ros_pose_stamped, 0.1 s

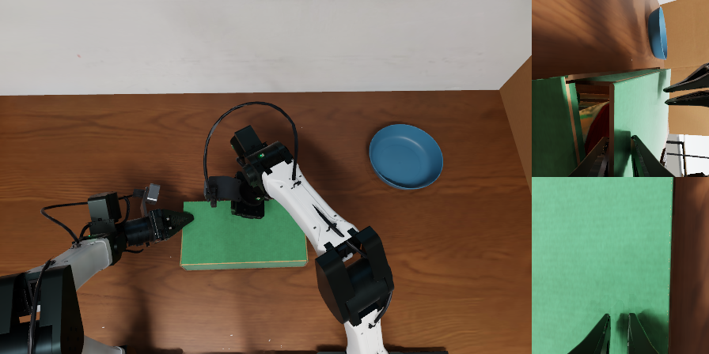R 346 24 109, -10 41 -91, 99 1 -11, 10. L 331 142 87, 33 -88 -33, -11 -38 92, 13. Camera 78 -32 896, 41 -2 -91, -2 -100 1
right_pose: {position: {x: 0.3460, y: 0.0244, z: 0.1087}, orientation: {x: -0.694, y: -0.687, z: -0.112, w: 0.186}}
right_gripper: {position: 0.0102}
left_pose: {position: {x: 0.3312, y: 0.1421, z: 0.0874}, orientation: {x: 0.814, y: 0.048, z: 0.173, w: 0.553}}
left_gripper: {position: 0.0127}

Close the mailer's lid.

right_pose: {position: {x: 0.3491, y: 0.0114, z: 0.1235}, orientation: {x: -0.687, y: -0.695, z: -0.145, w: 0.156}}
right_gripper: {position: 0.0000}
left_pose: {position: {x: 0.3312, y: 0.1421, z: 0.0873}, orientation: {x: 0.814, y: 0.048, z: 0.173, w: 0.553}}
left_gripper: {position: 0.0091}
